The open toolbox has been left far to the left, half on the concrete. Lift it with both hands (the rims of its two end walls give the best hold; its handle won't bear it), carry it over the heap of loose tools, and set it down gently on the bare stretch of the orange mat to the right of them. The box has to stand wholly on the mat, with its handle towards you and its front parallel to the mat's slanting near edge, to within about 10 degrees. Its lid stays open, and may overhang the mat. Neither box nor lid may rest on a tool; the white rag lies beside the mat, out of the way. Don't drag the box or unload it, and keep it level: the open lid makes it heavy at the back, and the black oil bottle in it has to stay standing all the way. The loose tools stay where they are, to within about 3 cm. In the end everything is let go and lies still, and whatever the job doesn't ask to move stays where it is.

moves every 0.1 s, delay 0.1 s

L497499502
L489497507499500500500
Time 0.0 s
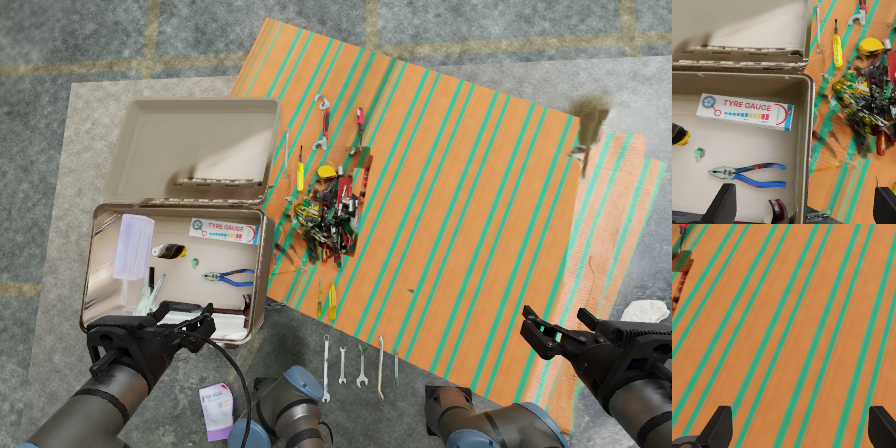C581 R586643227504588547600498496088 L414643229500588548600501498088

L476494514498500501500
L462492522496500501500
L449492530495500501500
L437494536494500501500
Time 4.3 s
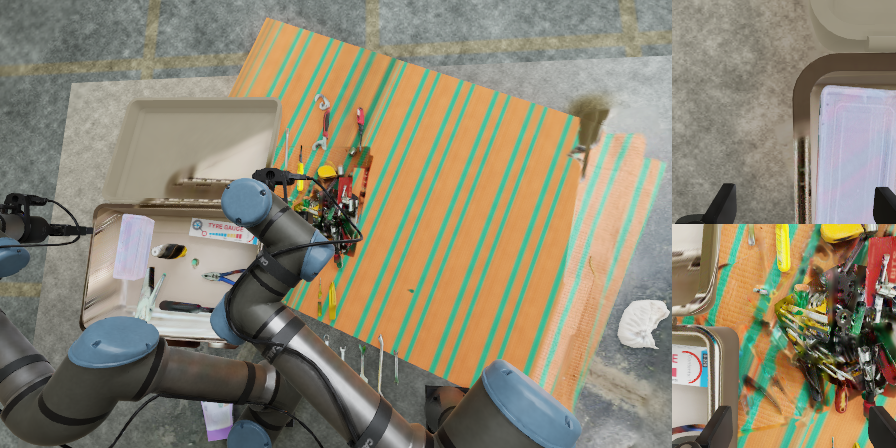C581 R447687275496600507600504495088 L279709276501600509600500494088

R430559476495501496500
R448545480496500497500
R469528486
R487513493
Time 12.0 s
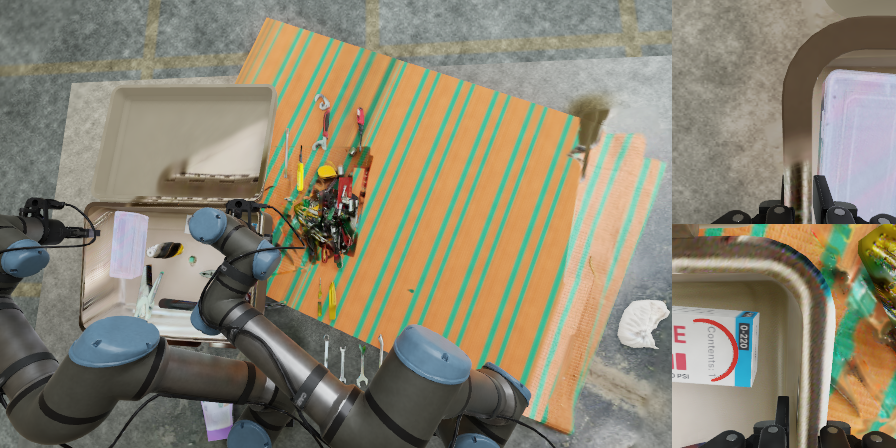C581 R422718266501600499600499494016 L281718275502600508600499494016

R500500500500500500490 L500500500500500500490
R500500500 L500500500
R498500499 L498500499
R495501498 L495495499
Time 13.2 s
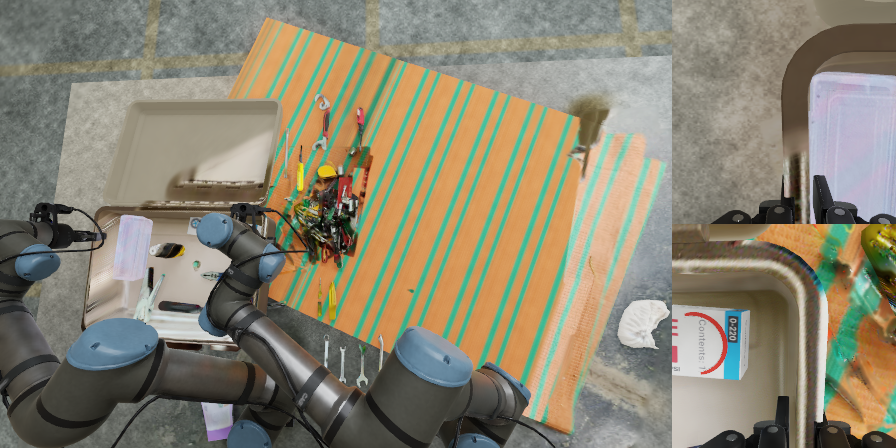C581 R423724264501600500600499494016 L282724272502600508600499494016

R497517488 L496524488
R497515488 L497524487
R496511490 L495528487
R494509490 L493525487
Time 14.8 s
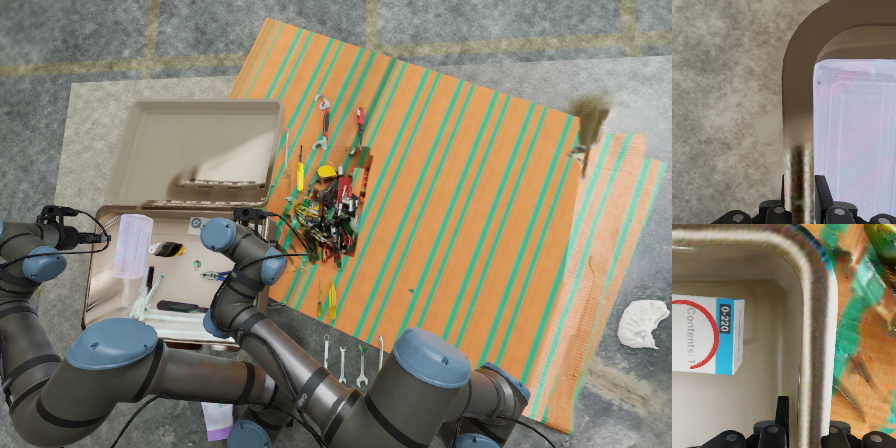C581 R423728262502600499600498494016 L282729271502600508600499494016

R498499498 L495508494
R498499498 L495506495
R499499499 L496507495
R499499499 L496506496
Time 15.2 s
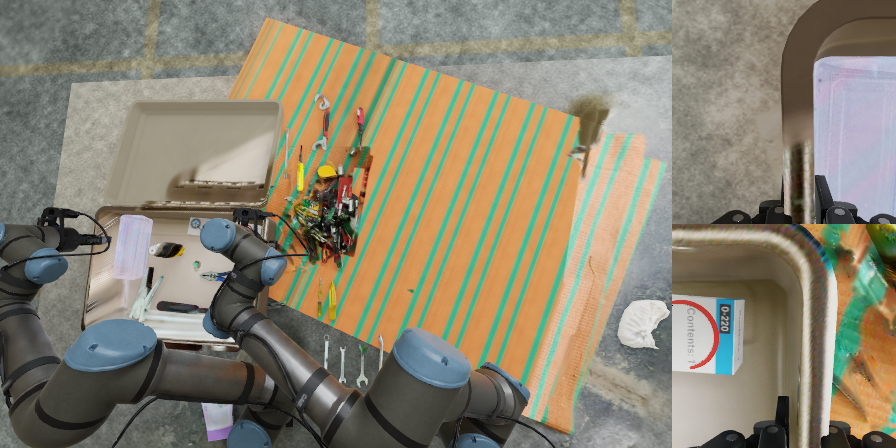C581 R423728261501600499600499494016 L282729270502600508600499494016

L496506496
R499499499 L496505498
L497505497
L497505497
L497505497
L497505497
L497505497
L497505497
R500499500500500499517 L497505497499500499517
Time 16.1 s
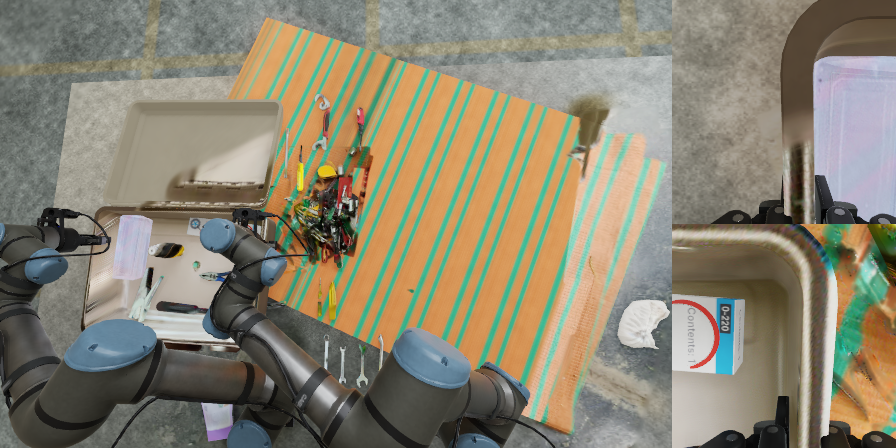C581 R423728261501600499600499494016 L281729270501600508600499494016

R500499500500500499517 L497505497499500499517
R500499501500500500517 L497505497499500499517
R500501501500500500509 L499502499500500500507
L499502499
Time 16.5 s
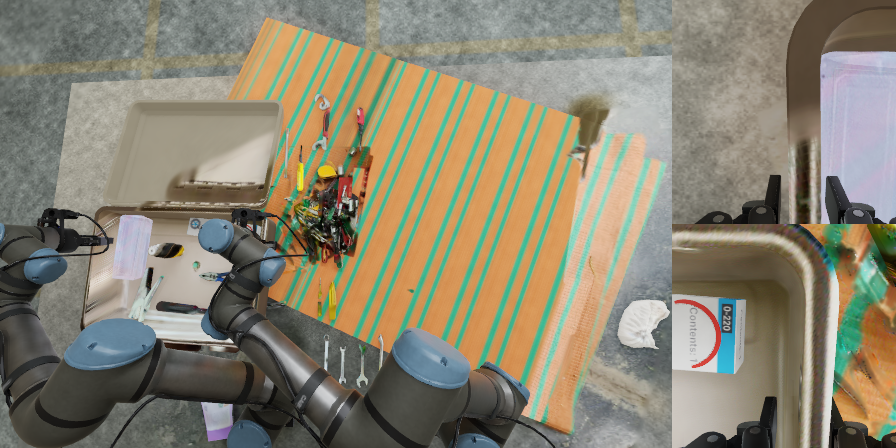C581 R422728261502600499600498494033 L281730269502600508600498494033

hold
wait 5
R500500501 L500499502
R500499502 L500498503
R500498503 L500497504
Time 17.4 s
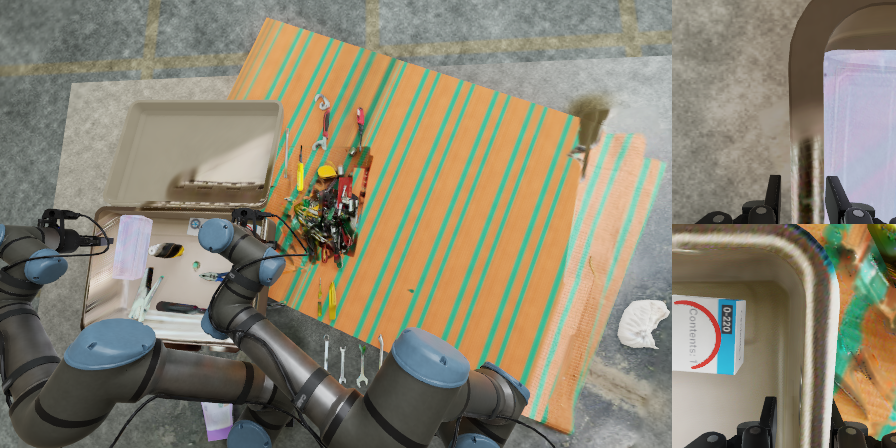C581 R422728261502600499600498494033 L281730269502600508600498494033

R500498503 L501498504
R501498502 L501498503
R501499502 L501499503
R500499501 L501499503
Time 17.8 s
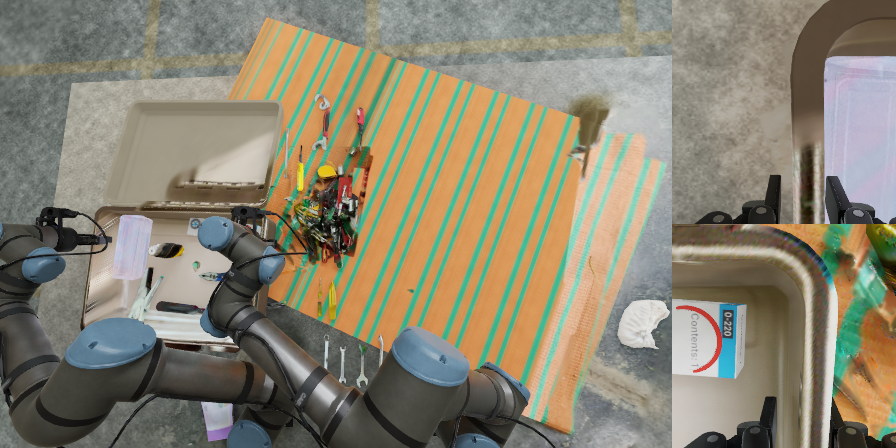C581 R423727262502600499600498494033 L281729270502600508600498494033

R500498502 L501499503
R500498501500500501500 L501499503
R500498502 L501499503
L501499503
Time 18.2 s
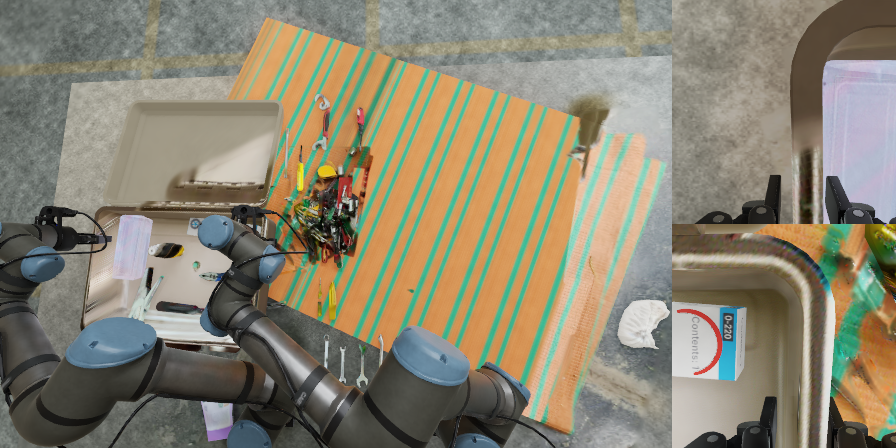C581 R423727263502600499600498494033 L281729271502600508600498494033

R499497502 L501499503
R500498501 L501499503
R500497502 L501499503500500501500
L501499503
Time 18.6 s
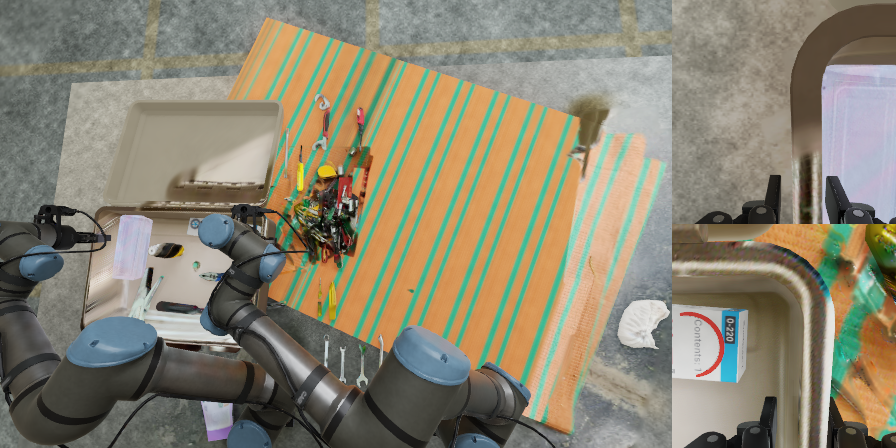C581 R423726263501600499600499494033 L281728271502600508600498494033

R500498501 L501499503
L500498502
L501499501
hold
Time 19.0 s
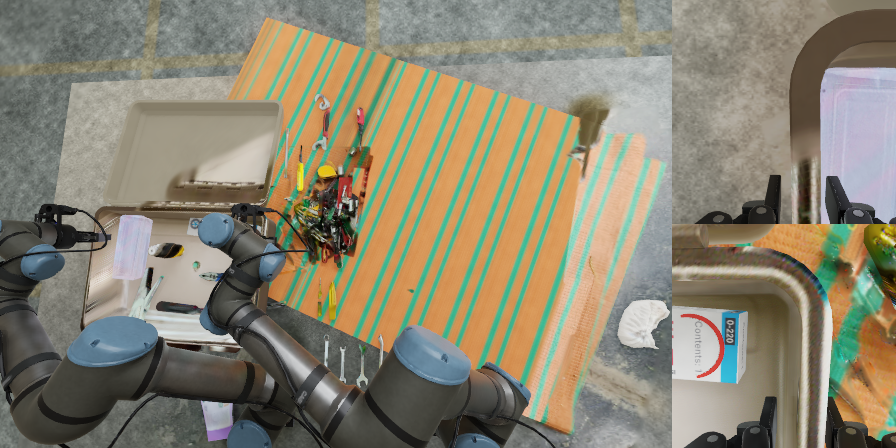C581 R423726264501600499600499494033 L281728272501600508600499494033

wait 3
R500500500501500501500 L500498501
R500501500 L501497501
L501497502
L501497502
R499499500 L501498502
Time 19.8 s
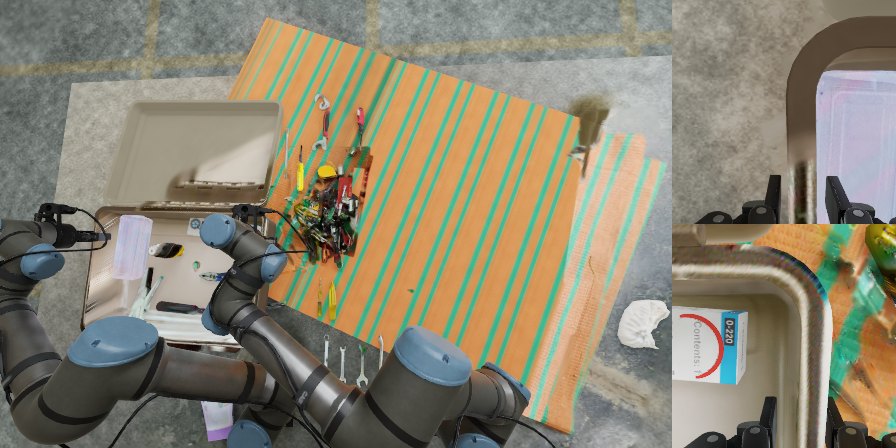C581 R423726264500600500600500494033 L281727272501600508600499494033

R499500500 L501498501
L501498501501499501500
L501498501
hold
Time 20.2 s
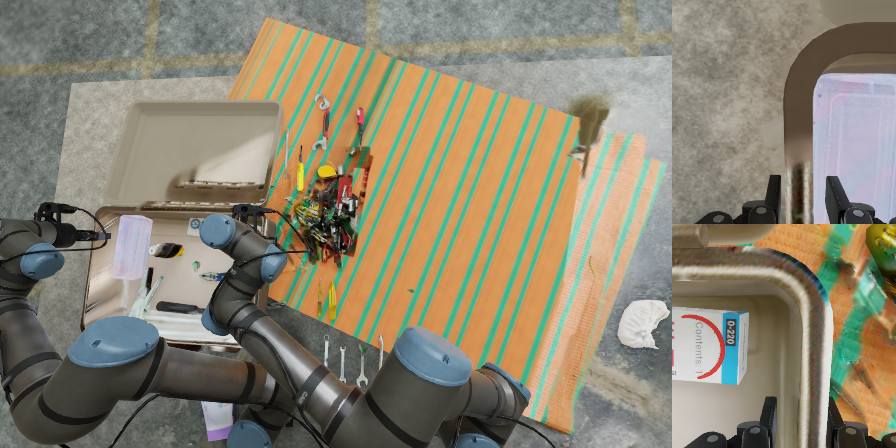C581 R423726264500600500600500494033 L281727273501600508600500494033

hold
hold
hold
R500500499501501500478 L500499500500500500478
R500500499501501500478 L499499500500500500478
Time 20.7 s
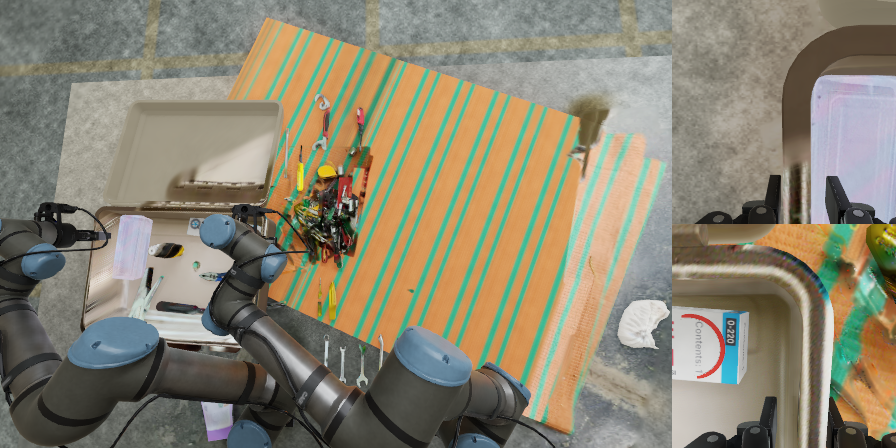C581 R423726264500600500600500494032 L282727273500600509600500495032

R500500500500500500479 L500499500500500500480
R500500501500500501494 L500500500500500500495
R500500500500500501495 L500500500500500500495
R499500501500500501495 L500500500500500500495
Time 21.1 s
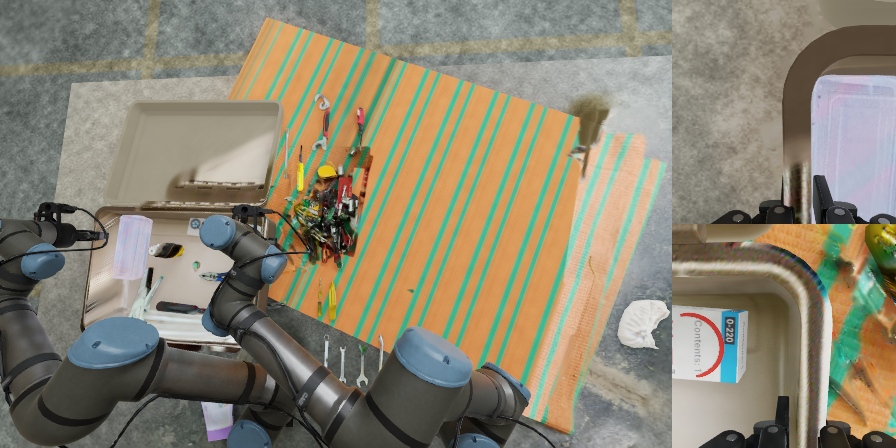C581 R423726264500600500600500494016 L282726273500600509600500495016

R500500501500500500495
R500500500
hold
hold
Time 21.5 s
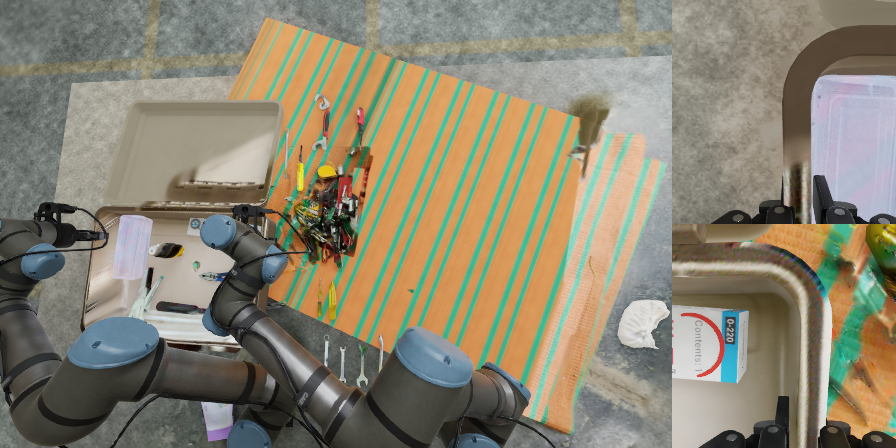C581 R423726264500600500600500494016 L282726273500600509600500495016

hold
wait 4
R500499501501500500485 L500499500500500500485
R500498501 L500498500
R500497501 L500496500
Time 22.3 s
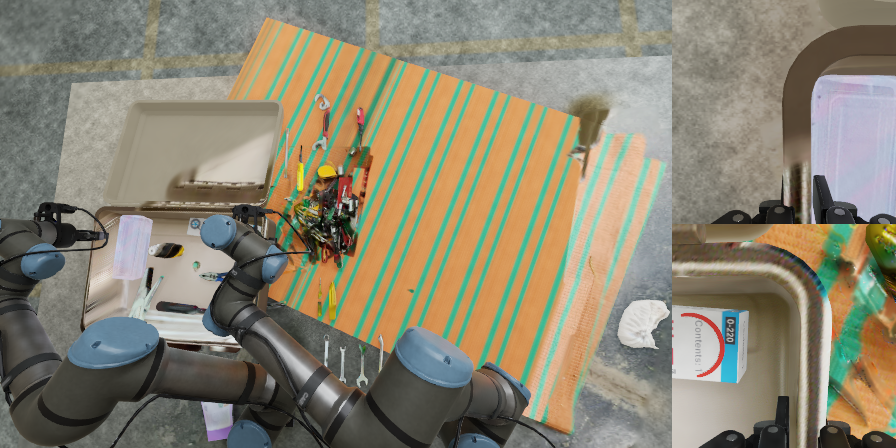C581 R423726264500600500600500494016 L282726273500600509600500495016

R500496500 L500495500
R500494500 L500494500
R499492500 L499492501
R499491500 L499491501
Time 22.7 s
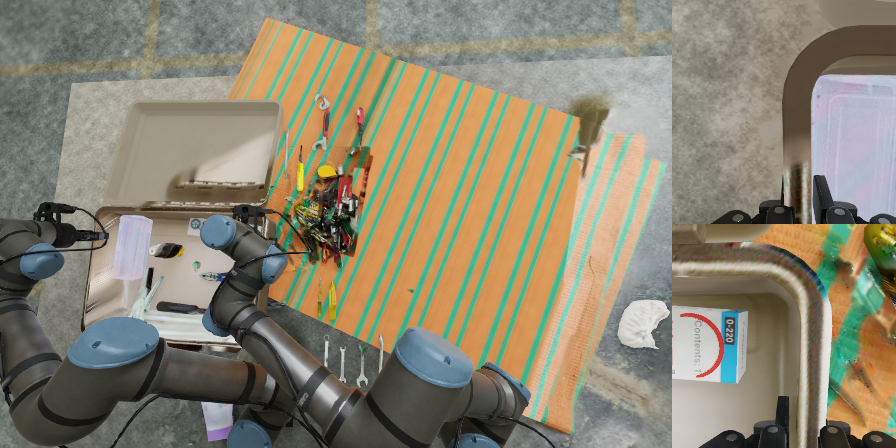C581 R423726264500600500600500494016 L282726273501600508600499495016

R498490501 L498489501
R499489501 L499490501
R498488501 L498488501
R499488501 L498488501
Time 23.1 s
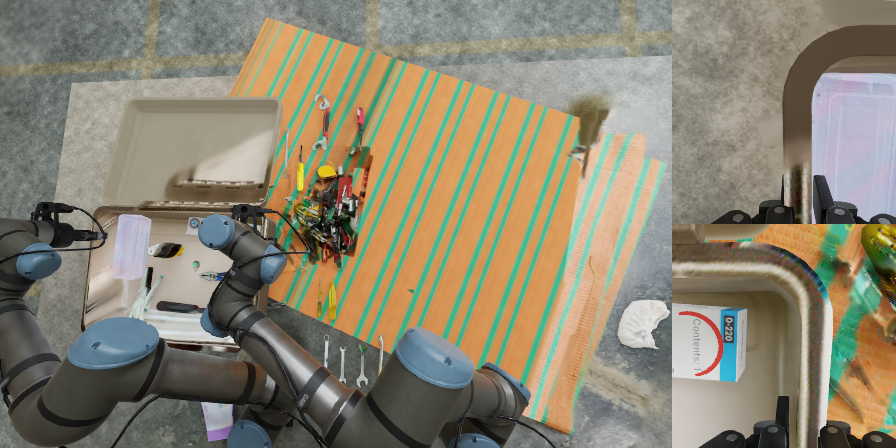C581 R423725263501600500600499494016 L282725273501600508600499495016

R498488501 L498488501
R499490501 L499490501
R499492501 L499492501
R499494501 L499494500
